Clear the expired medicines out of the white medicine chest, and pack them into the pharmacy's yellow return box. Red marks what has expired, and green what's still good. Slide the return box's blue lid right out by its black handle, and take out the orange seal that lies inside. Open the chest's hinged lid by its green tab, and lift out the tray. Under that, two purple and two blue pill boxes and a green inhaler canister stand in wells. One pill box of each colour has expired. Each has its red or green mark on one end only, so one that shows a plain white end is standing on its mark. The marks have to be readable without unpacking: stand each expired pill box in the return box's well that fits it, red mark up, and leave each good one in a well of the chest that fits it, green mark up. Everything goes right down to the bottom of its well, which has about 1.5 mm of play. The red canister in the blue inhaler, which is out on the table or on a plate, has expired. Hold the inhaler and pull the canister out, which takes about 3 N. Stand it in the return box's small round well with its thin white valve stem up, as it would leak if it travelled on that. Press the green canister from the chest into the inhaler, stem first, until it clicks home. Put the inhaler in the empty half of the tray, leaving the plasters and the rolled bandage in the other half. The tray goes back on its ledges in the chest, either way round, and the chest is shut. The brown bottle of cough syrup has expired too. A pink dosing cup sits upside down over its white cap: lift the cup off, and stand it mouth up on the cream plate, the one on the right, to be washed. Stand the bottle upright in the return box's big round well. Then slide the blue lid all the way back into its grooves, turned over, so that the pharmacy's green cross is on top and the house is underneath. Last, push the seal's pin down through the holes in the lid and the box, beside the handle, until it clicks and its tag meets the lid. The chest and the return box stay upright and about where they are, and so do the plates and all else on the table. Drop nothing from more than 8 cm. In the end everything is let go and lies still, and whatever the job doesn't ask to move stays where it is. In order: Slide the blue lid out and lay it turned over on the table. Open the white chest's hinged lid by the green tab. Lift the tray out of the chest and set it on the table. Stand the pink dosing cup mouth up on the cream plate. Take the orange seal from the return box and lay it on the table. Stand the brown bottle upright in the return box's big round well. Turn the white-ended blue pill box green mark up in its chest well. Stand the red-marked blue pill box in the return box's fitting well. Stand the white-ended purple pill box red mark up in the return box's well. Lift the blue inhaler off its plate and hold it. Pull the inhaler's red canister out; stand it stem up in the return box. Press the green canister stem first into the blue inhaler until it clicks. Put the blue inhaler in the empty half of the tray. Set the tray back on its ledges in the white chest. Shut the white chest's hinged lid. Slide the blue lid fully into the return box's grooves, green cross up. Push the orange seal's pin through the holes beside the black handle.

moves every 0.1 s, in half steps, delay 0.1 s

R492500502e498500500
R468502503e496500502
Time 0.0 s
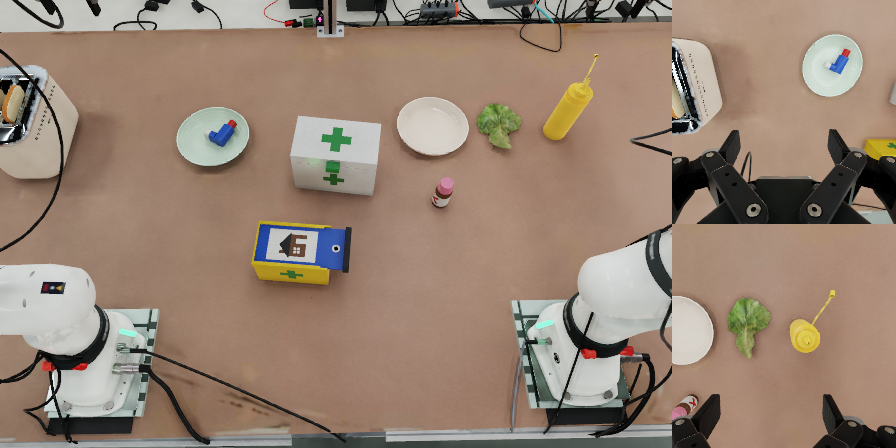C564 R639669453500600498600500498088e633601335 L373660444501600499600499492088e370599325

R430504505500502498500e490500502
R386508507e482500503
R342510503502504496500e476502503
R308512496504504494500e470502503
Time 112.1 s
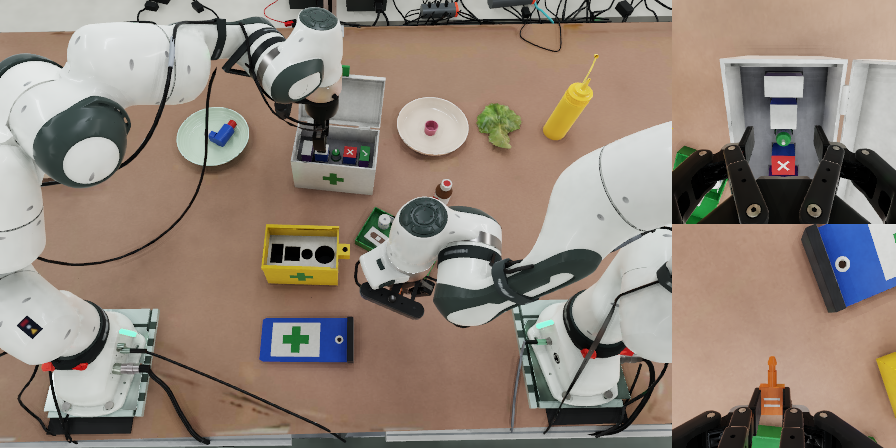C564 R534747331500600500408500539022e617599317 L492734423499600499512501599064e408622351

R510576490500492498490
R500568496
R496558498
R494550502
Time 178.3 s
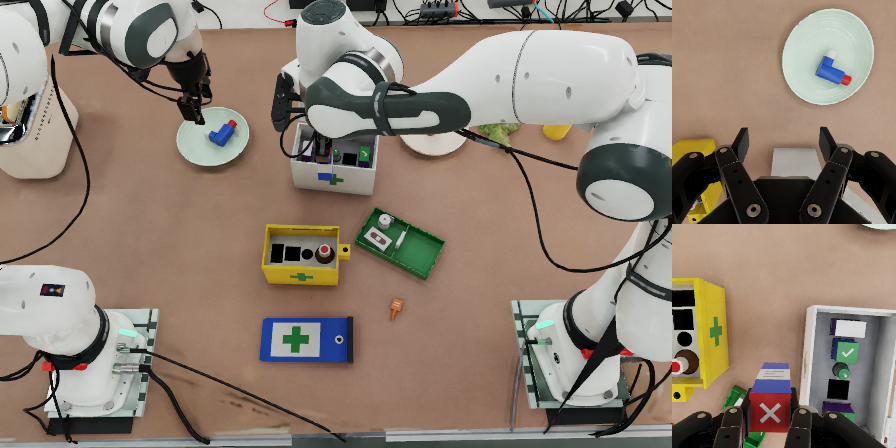C564 R491711393498600496506504600033e591612336 L429705422500600500512500599074e379599320

R495478442508500494490 L540510504
R493480440508500494490 L556514506
R491480438508502494490 L572516511
R487480429508502494490 L587518514
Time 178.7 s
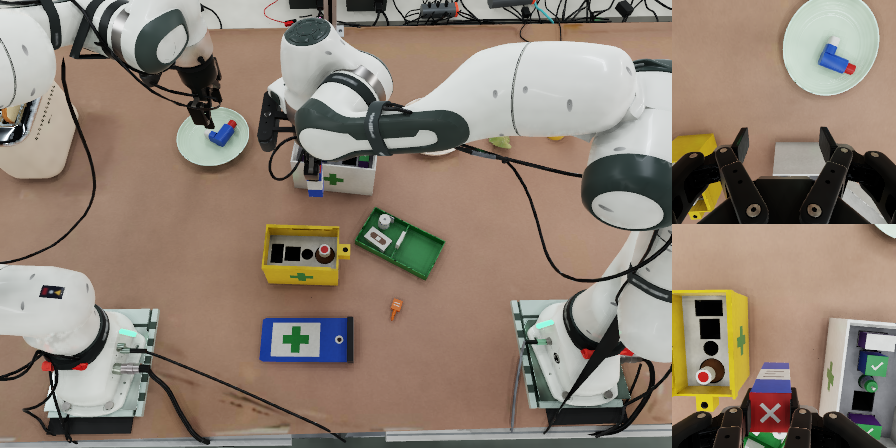C564 R486711384498600496505504600033e591612333 L435707421501600499512500599074e380600322

R494480446510502494490 L573514517
R492480444510500494490 L575516519
R489480441510500496490 L577518521
R483480435508500496490 L587518522
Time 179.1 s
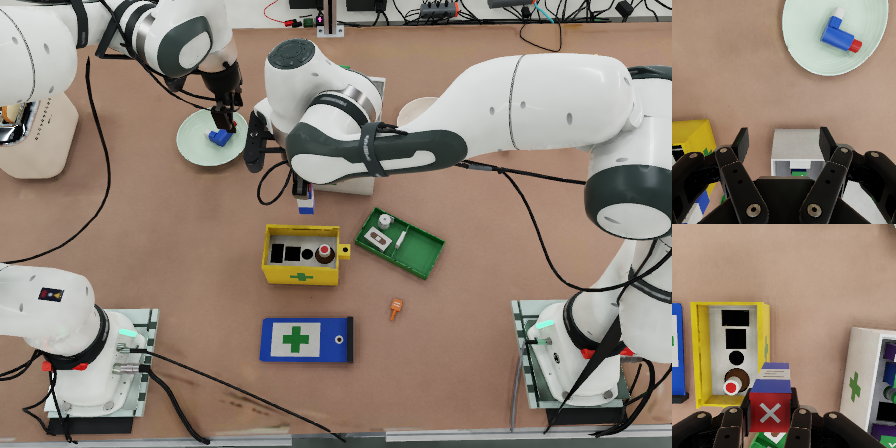C564 R481711371498600496503504600033e589612330 L448711420502600499512501599074e382601329

R488480451510502496490 L571514521
R486482453510502496490 L577516521
R484484455510502496490 L581516524
R478486451510502496490 L591518524
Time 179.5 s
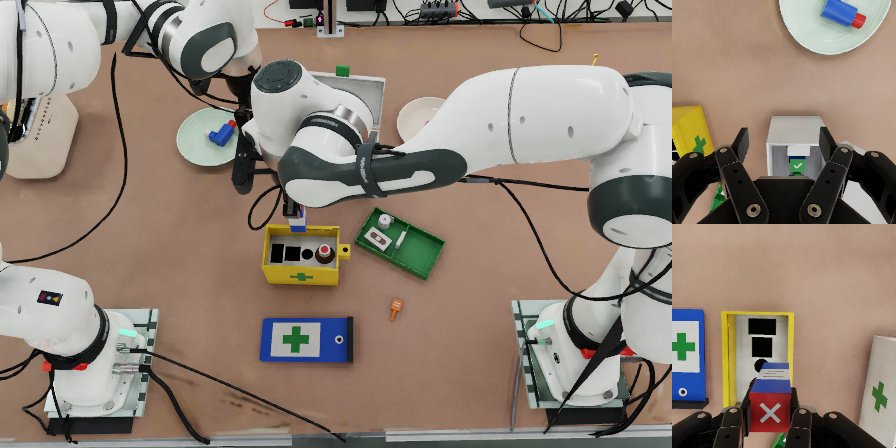C564 R478711362498600495502505600033e589612328 L457713421501600499512501599074e384604335

R483488467510502496490 L573514521
R485496481510502496490 L575516521
R486504493510502496490 L577518521
R486510499512502497490 L581516522502496504500
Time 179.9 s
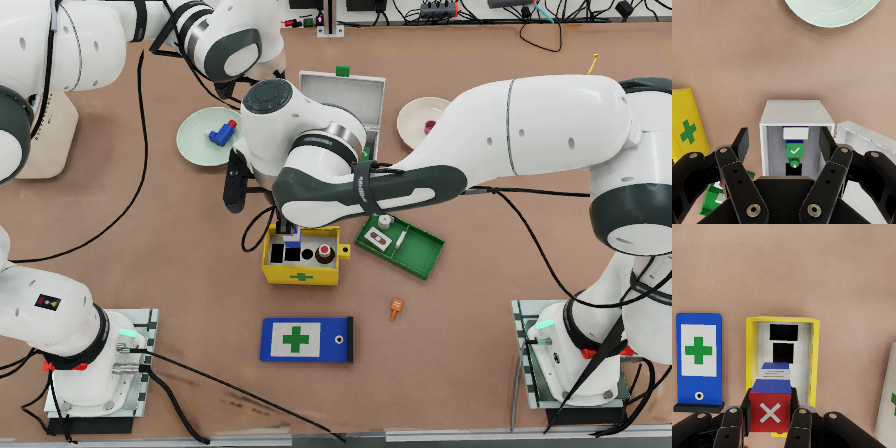C564 R476712355499600495501505600033e587612327 L469716421502600499512501599074e388608342

R488526505512502499490 L581528520
R490536510512502499490 L573538519502496504500
R493528512510504498490 L547532520500496506500
R499514514510504498490 L527538523502494504500
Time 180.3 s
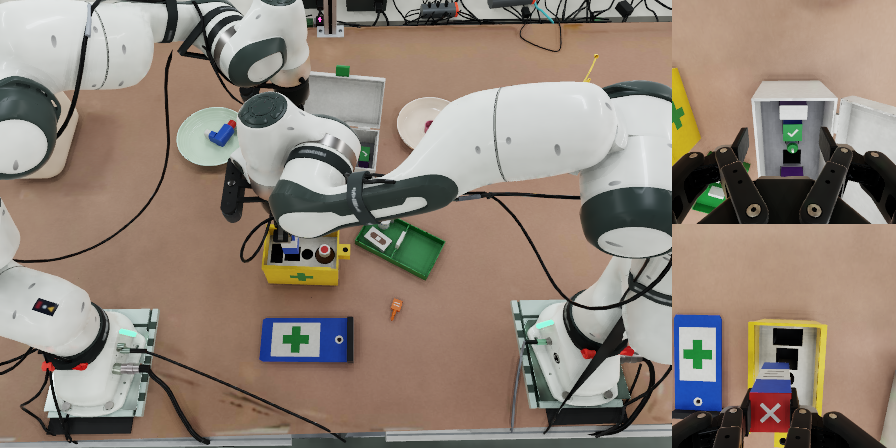C564 R474717353500600495501505600033e585614327 L480722421502600499513501599074e392612348

R501498514510504498490 L513538525502494504500
R503488514510504498490 L507536524504494504500
R503484514510502500490 L507528522504496504500
R503484514510502500490 L507522520504496504500
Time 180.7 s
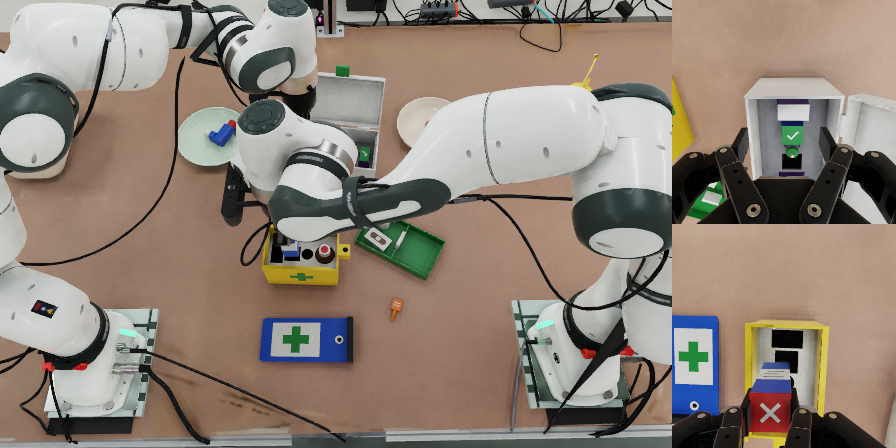C564 R474719354500600496502504600033e584614327 L481728421501600498513502599074e395615351

R502484510508502500490 L507518520504494502500
R504486504506502500490 L507516520506494502500
R504488500 L505516520506494502500
R504494500 L503516518506496502500
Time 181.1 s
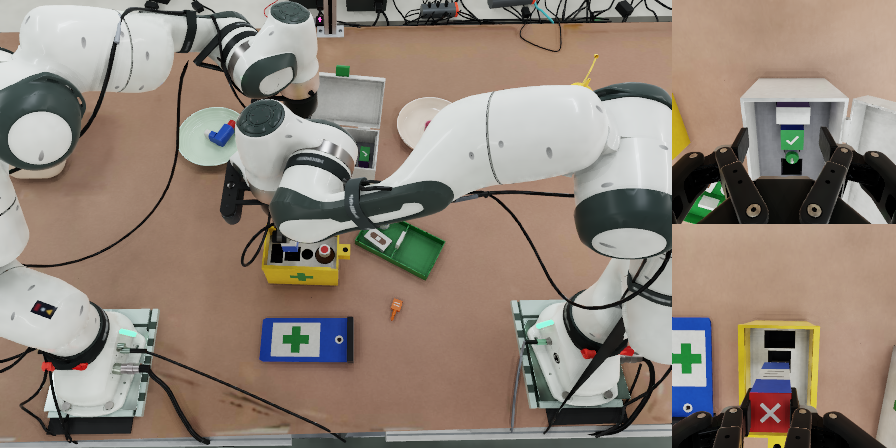C564 R473717355499600500503500600033e585614327 L482732422501600498513502599074e396617353

R506500500 L503518516506496502500
R508504500 L501516516506496504500
R508504500 L501510514504496504500
R506504500 L501504514504494504500
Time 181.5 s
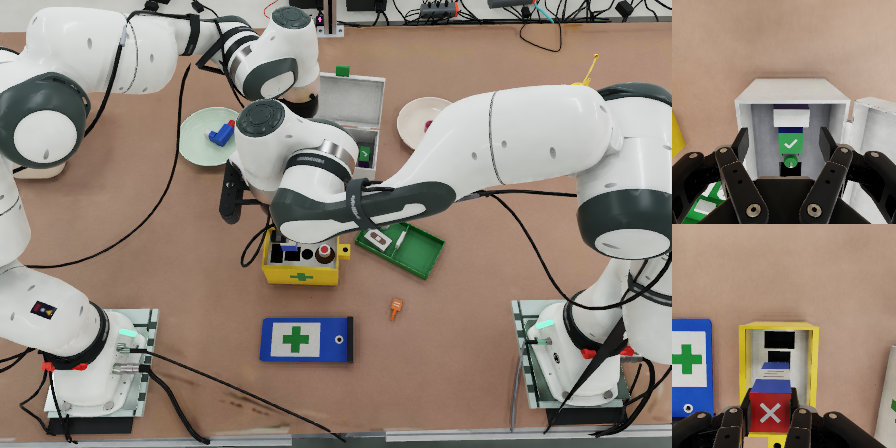C564 R474717355499600500503500600033e585614327 L482734422501600498513502599074e396618354

R504502500 L501500516506494502500
L501496516506494502500
L501496516506496502500
L501496512
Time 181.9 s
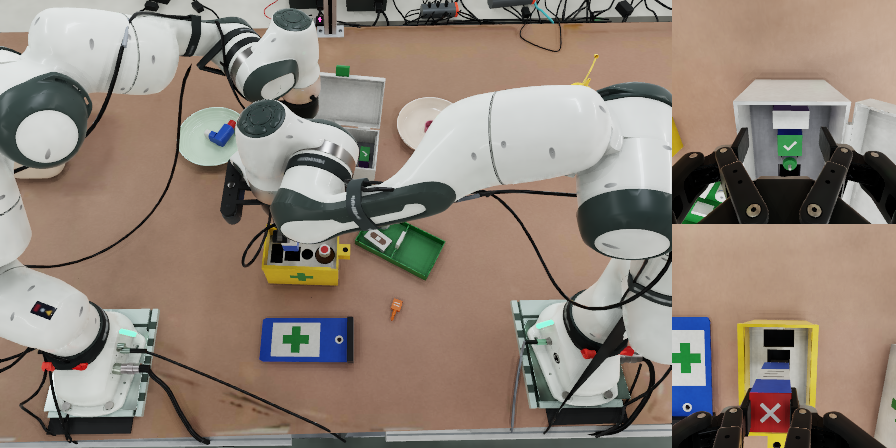C564 R474717355500600500503500600033e585614327 L481734423500600499512501599074e396618354

L504498508
L504498506
L504500502
hold
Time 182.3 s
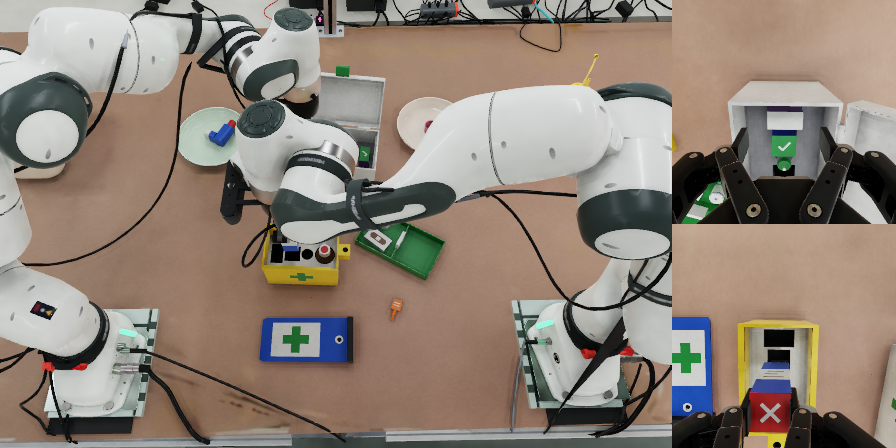C564 R474717355500600500503500600033e585614327 L482734424500600501511499599074e396618354

hold
hold
hold
hold
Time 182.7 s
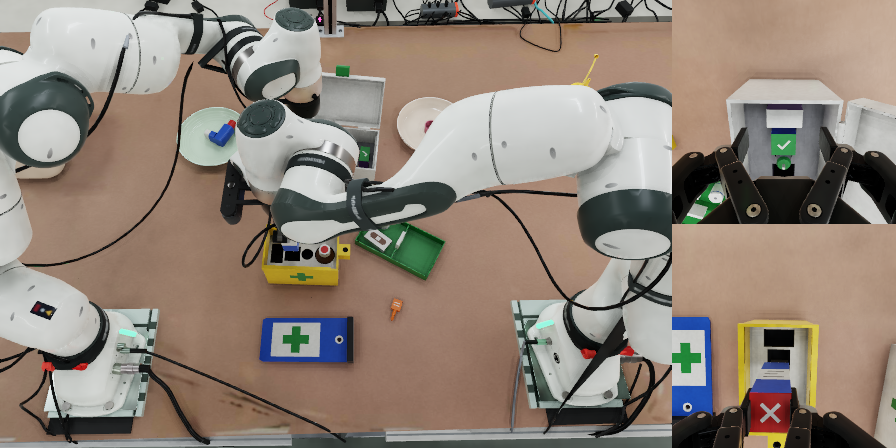C564 R474717355500600500503500600033e585614327 L482734424500600501511499599074e396619355

hold
L496498500
L496498500
L496500500
R502510500500500504490 L496500498
R502520500500500508490
R500530502500502510490
R498536502500502510490
R498536500498500506490
R494532500
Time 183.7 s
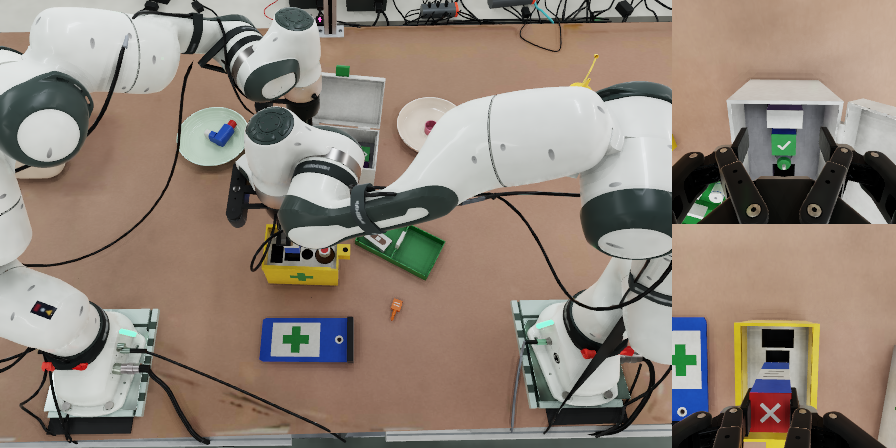C564 R475722355498600500503500600033e586613326 L482734424500600500511500599074e396619355

R490528500
R486520501498500506490
R484522503498500506490
R484524503498500506490
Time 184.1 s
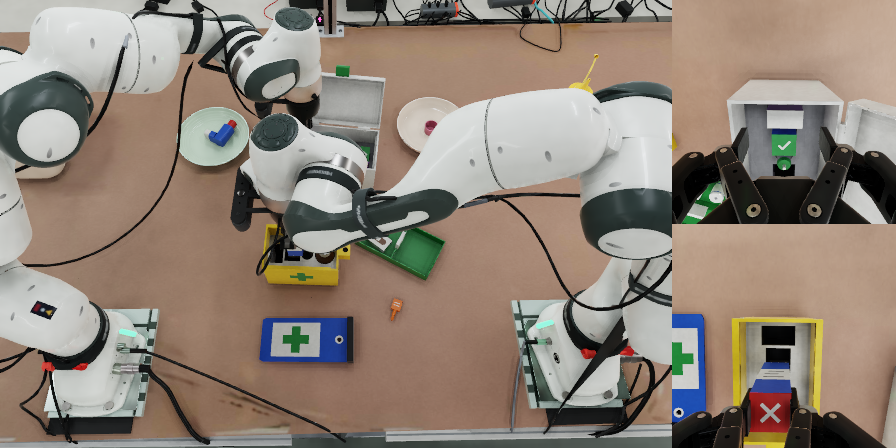C564 R476724355498600500503500600033e586613326 L482734424500600500511500599074e396619355

R484528503
R482530503
R482528503
R480522503
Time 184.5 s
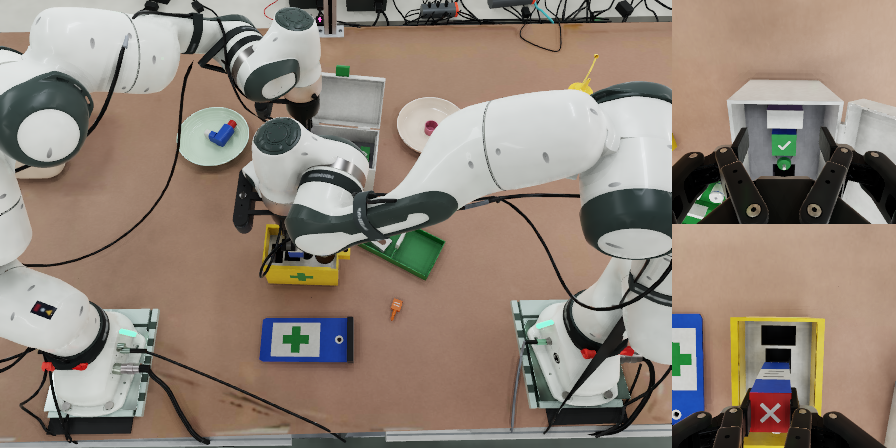C564 R477726355498600500503500600033e585613326 L482734424500600500511500599074e396619355

R480518503
R480514503
R480512503
R480512503
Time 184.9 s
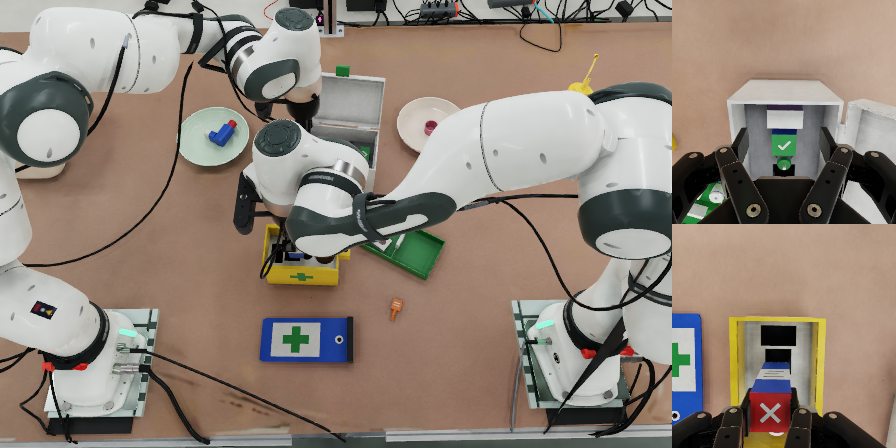C564 R476727355497600501503499600033e585614327 L482734424500600500511500599074e396619355

R484512503
R486510501
R490504500
R490500498
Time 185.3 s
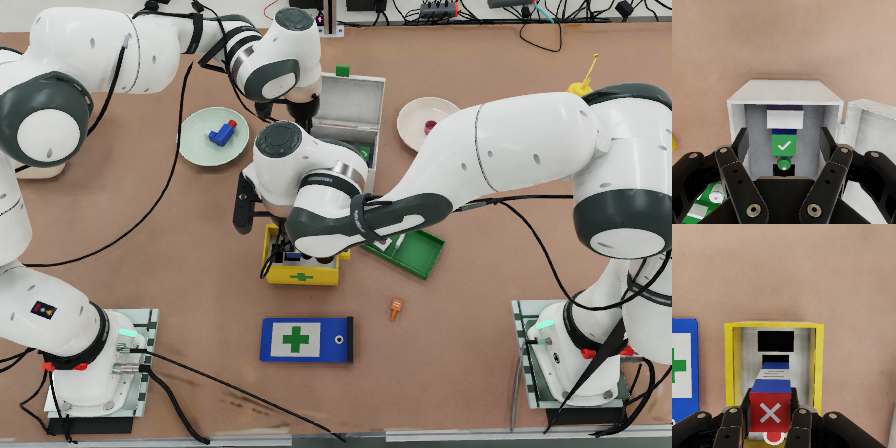C564 R475729356496600500503500600033e584614327 L482734424500600500511500599074e396619355

R492496498
R494494498
R498496498
hold
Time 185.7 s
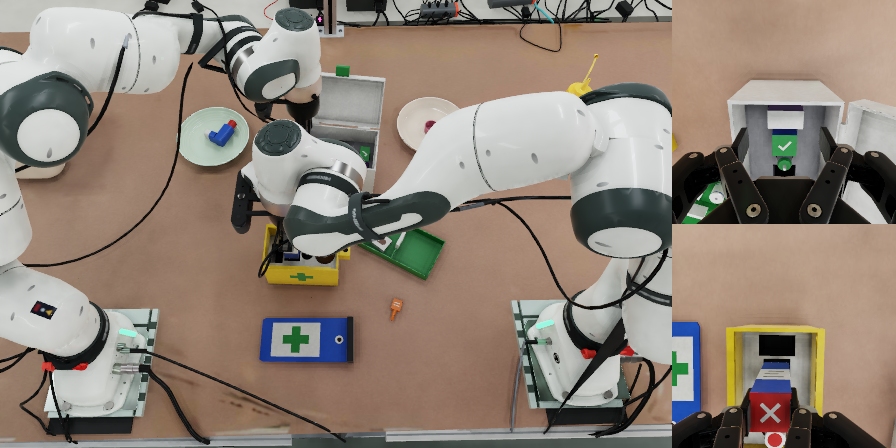C564 R474729355495600500503501600033e584615327 L482734424500600500511500599074e396619355

hold
hold
hold
hold
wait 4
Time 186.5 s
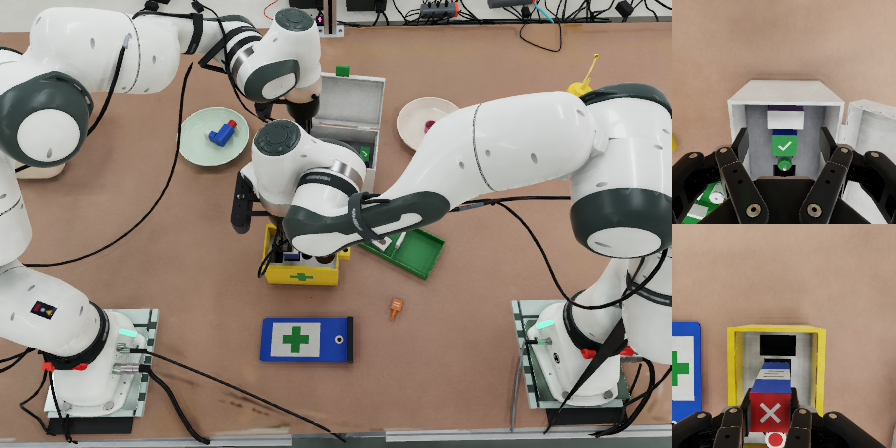C564 R474729355495600499503501600033e584615327 L482734424500600500511500599074e396619355

hold
R500506500
R500512500
R500516500
R500514500
R498510500
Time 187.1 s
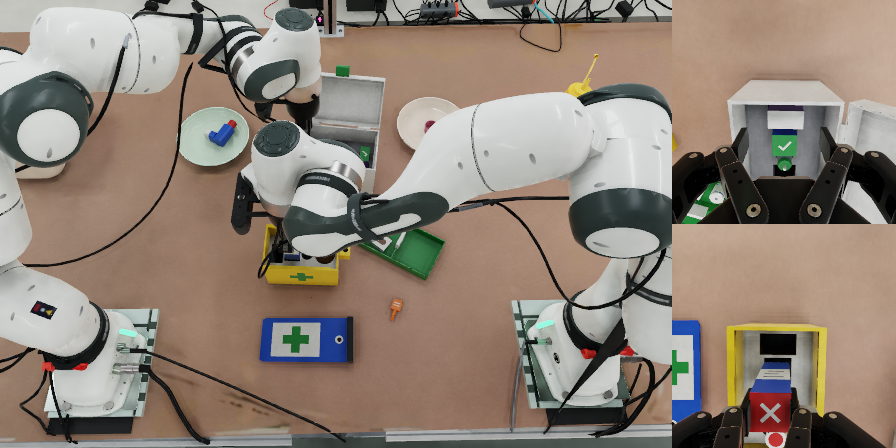C564 R475730355496600499503501600033e583615328 L482734424500600500511500599074e396619355

R498504502
R496502502
R496502502
hold
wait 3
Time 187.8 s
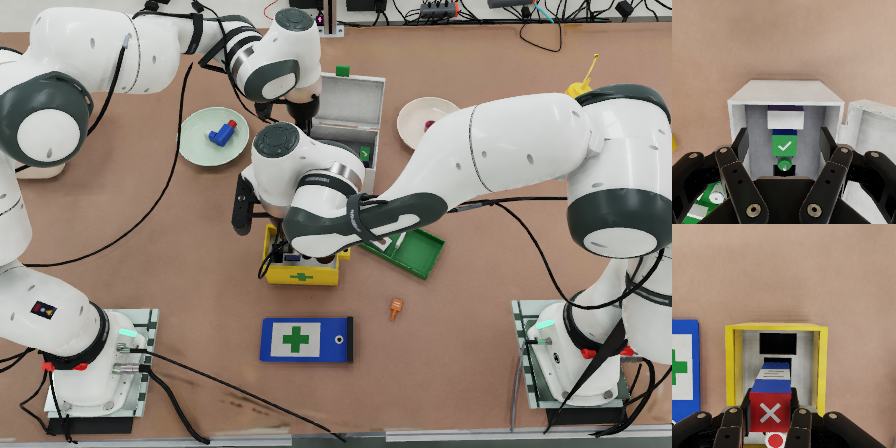C564 R474730355496600499503501600033e583615328 L482734424500600500511500599074e396619355

hold
hold
hold
hold
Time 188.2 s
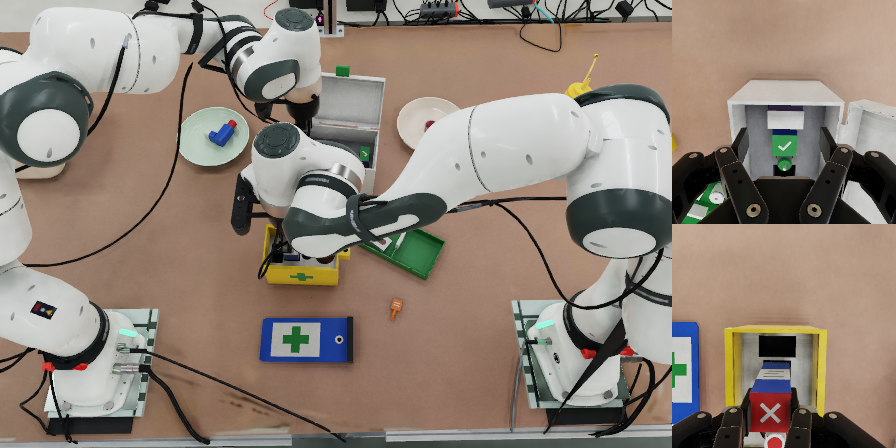C564 R474731355495600499503501600033e583616328 L482734424500600500511500599074e396619355

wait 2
R504506500
R502512500
R504518500
R504516500
R504512498
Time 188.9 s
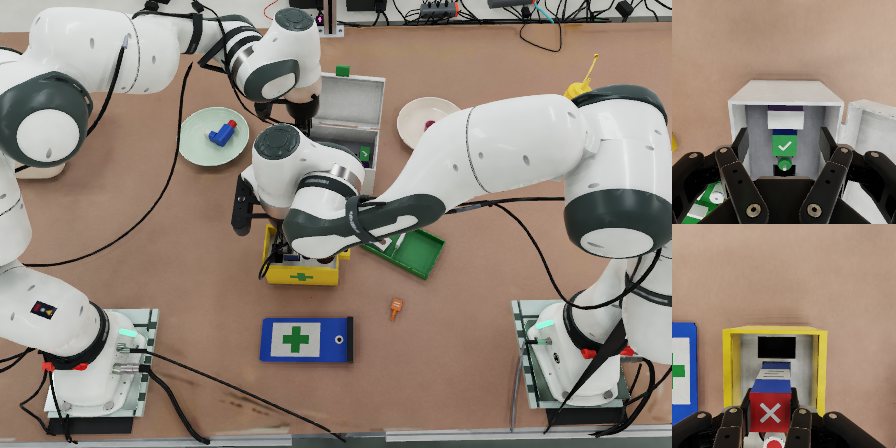C564 R474732356495600499503501600033e582616328 L482734423500600500511500599074e396618355

R504504498
hold
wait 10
R502506500
R502516500
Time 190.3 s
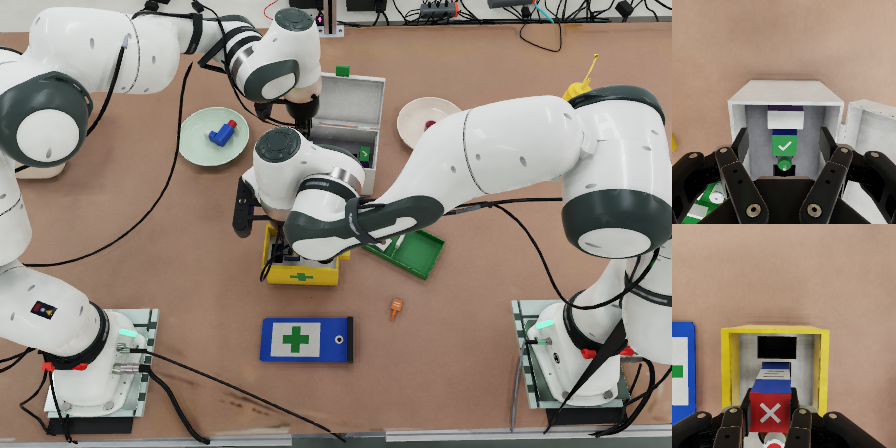C564 R474733355495600499503501600033e582616328 L482734424500600500511500599074e396618355

R500532500
R500546500
R500542500
R498550500
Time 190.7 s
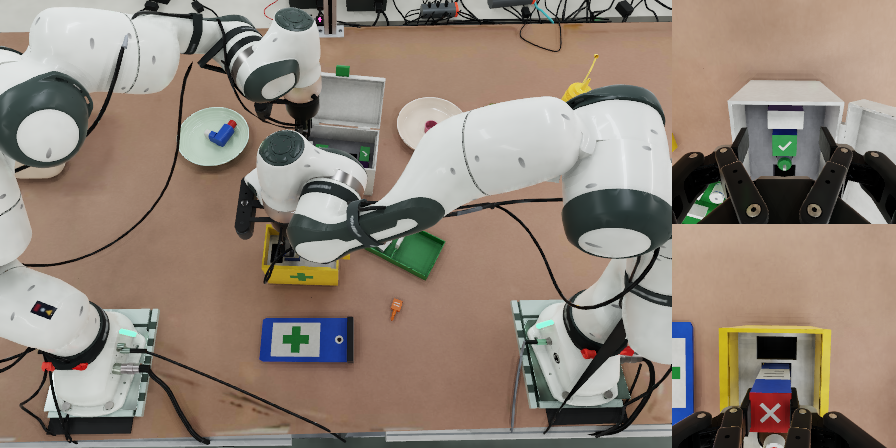C564 R475736355494600500503501600033e582617328 L482734424500600500511500599074e396618355

R498550502
R498550502
R498542502
R498538502
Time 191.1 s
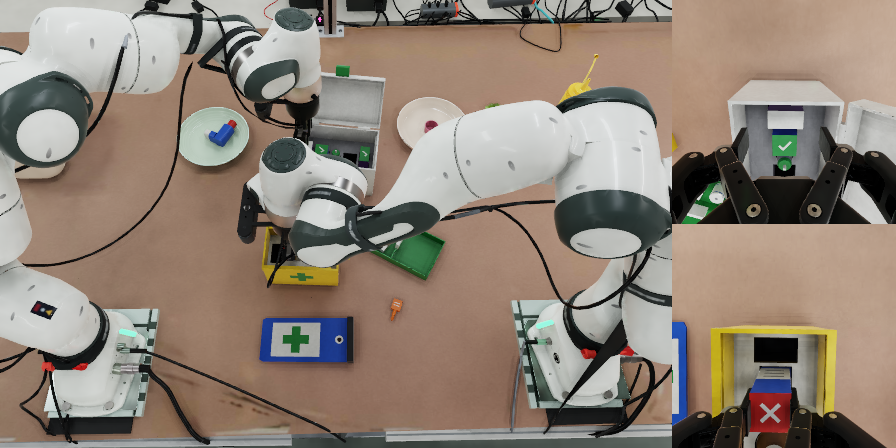C564 R475741355494600500503501600033e580618328 L482734424500600500511500599074e396618355

R498536502
R498536502
R498532502
R498534502
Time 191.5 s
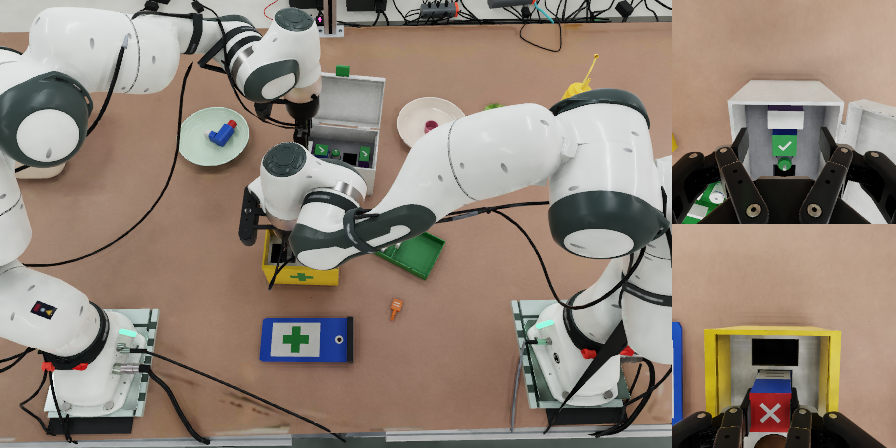C564 R475743355494600500503501600033e579619329 L482734424500600500511500599074e396618355

R498536502
R498534502
R498532502
R498532502
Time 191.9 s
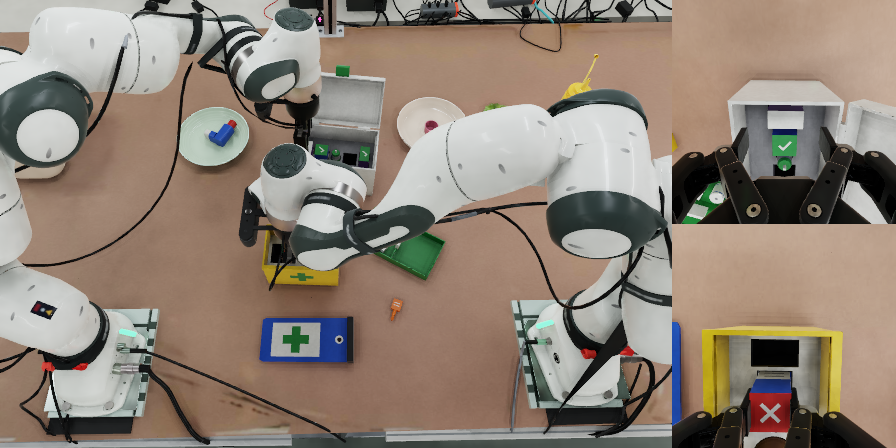C564 R475744355494600500503501600033e579619329 L482734424500600500511500599074e396618355

R498530502
R498528502
R498522502
R498508502
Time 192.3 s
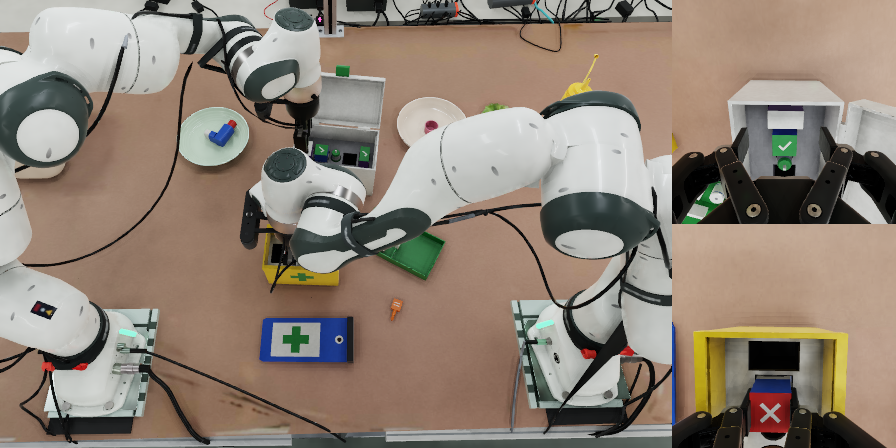C564 R474748355494600499503501600033e577620329 L482734424500600500511500599074e396618355

hold
hold
R500500502500500498514 L500512502
R500500502500500498511 L500526502
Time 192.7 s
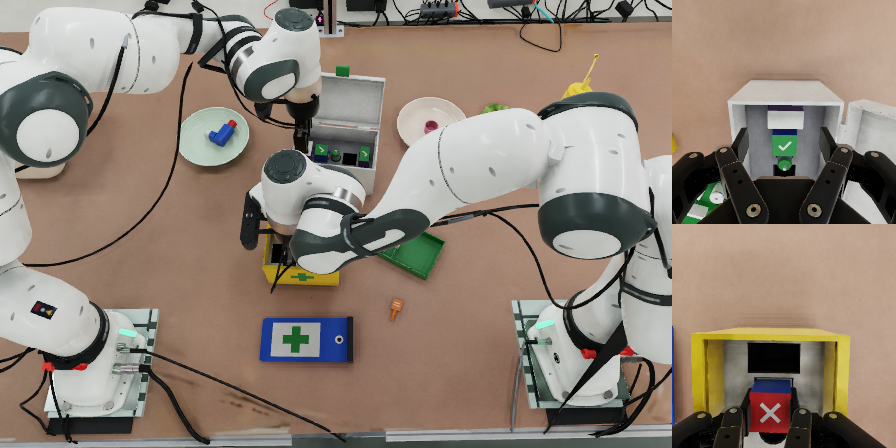C564 R474748355494600499503501600033e577621329 L482734424500600500511500599074e396618355

R500500502500500498511 L500538502
R498498502500500498506 L502548504
R494490502 L504554506
R492490502 L510560506
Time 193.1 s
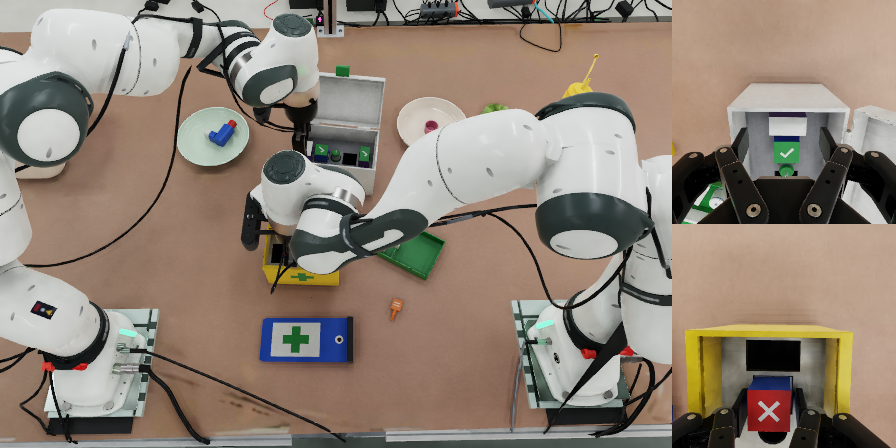C564 R475749355496600499503501600044e577621330 L480738423500600500511500599074e396619355

R494490500 L512562507
R496492500 L514562507
R500494498 L514550507
R502488498 L514534507
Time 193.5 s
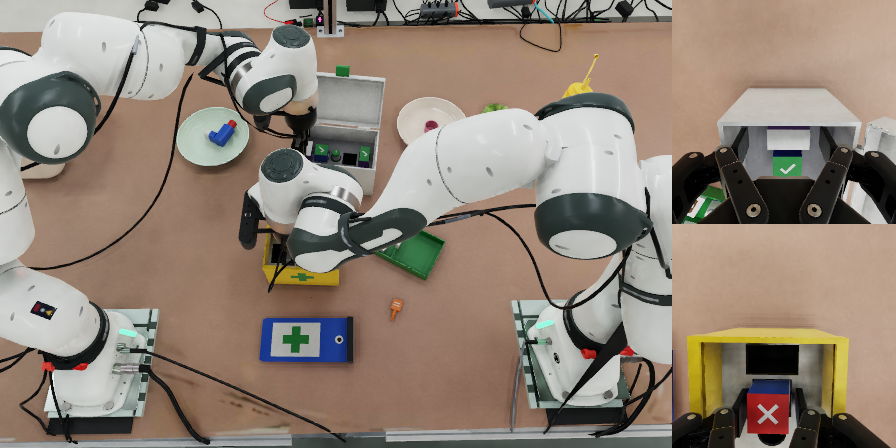C564 R474748356495600499503501600044e576621330 L480745423500600500512500599074e397621357

R502480498 L514522507
R502474498 L514516509
R504470498 L514514509
R506468498 L514514509
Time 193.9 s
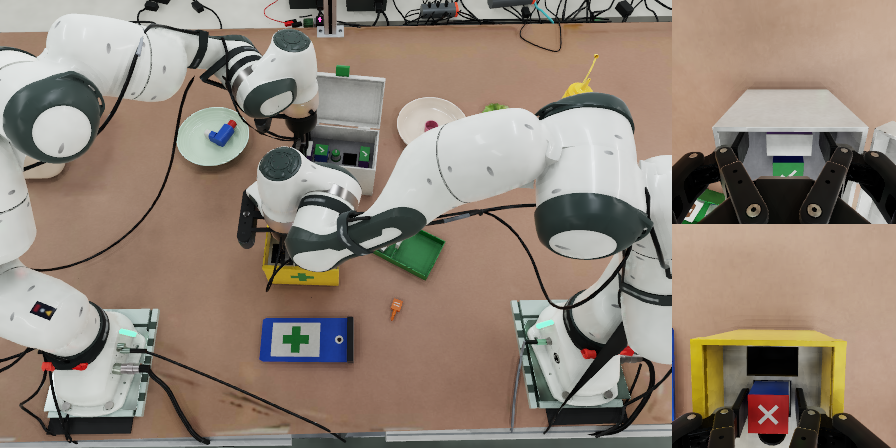C564 R473746356496600499503501600044e577621330 L480746423500600500512500599074e398622358

R508468498 L514514507
R510468496 L514512509
R510474496 L512508509
R510480496 L508504506
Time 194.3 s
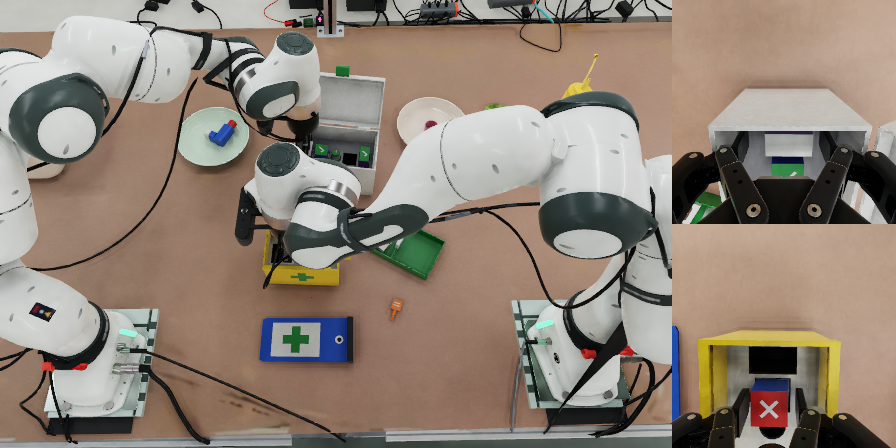C564 R473743356495600499503501600044e578620329 L482747424500600500511500599074e399623359

R510486496 L502500504
R510488498
R510490498 L496498498
R510494498 L496498498
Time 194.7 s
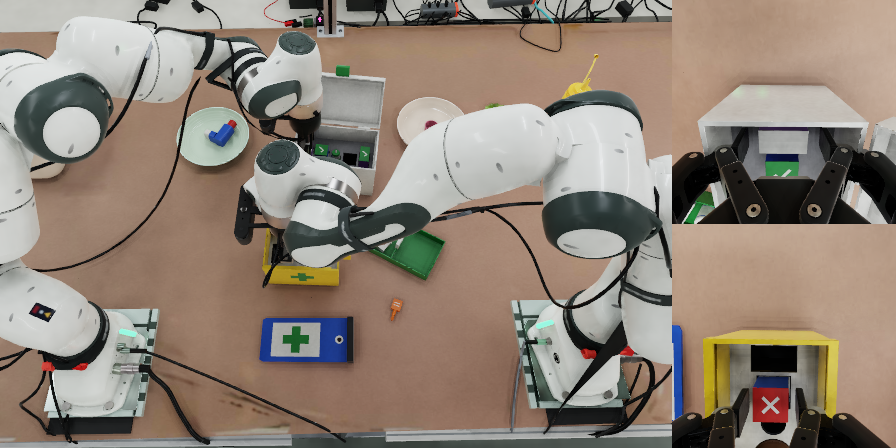C564 R473742356495600499503501600044e578620329 L482748424500600501511499599074e399624359

R510498498 L496498498
R508500498 L496498498
R506502498 L496498498
L496498498
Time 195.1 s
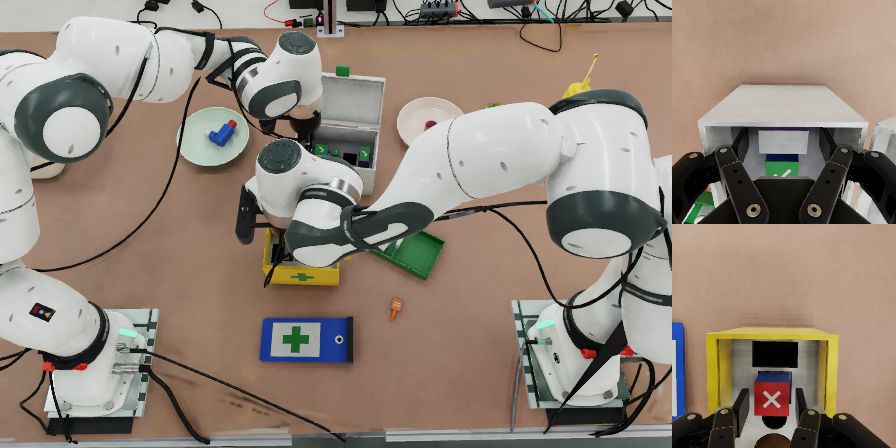C564 R474741355496600499503501600044e579619329 L482748424500600501511499599074e399624359

L496498498
L498498498
R496500502
R496500502
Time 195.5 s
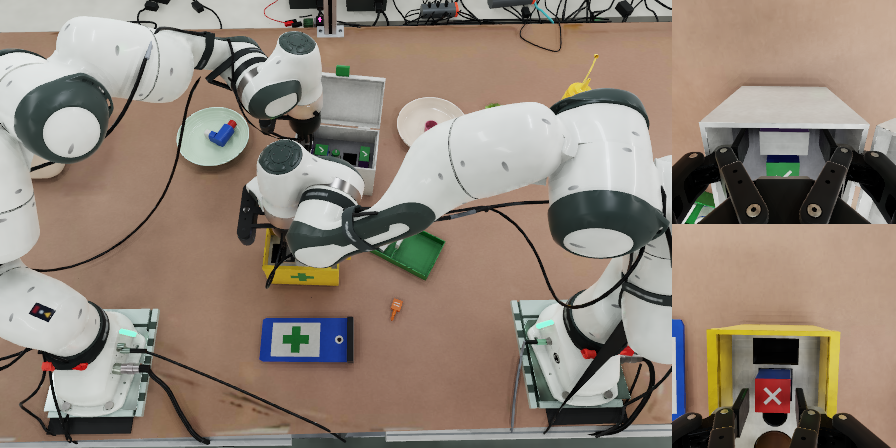C564 R475742355496600499503501600044e579619329 L482748424500600500511500599074e399624359

R496500502
R496500502
R496500502
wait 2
R498472500
R500442500
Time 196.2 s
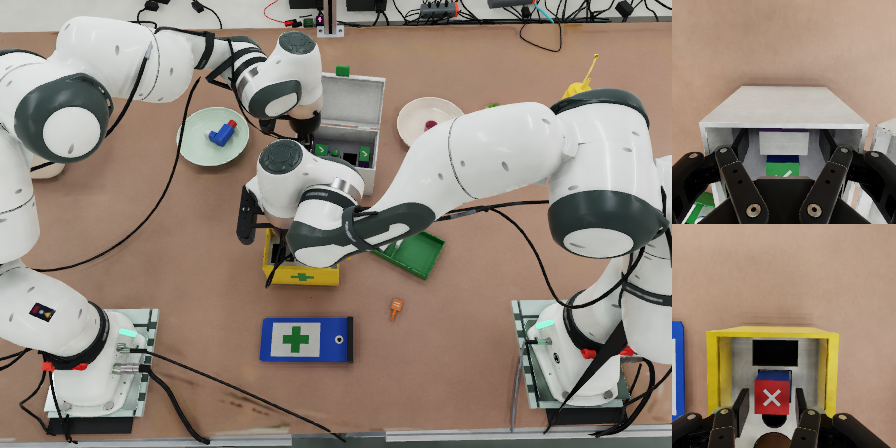C564 R474741355495600499503501600044e580618329 L482748424500600500511500599074e399624359

R500430500
R506420500498500500500 L498498498500500500460
R510420500 L498498498500500500460
R518432503492498508534 L500498498500500500460
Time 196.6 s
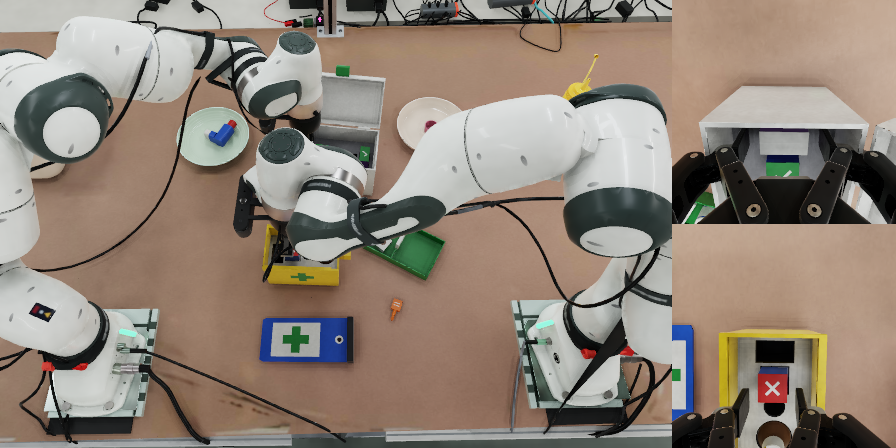C564 R474730356493600500503500600044e584615328 L482747424500600501511499599056e399624359

R526442507487496513534 L496496496498500500460
R542448512479492525533 L496498498498500500460
R551448514474488535519 L496498498500500500460
R559444517472486541507 L496498498500500500460
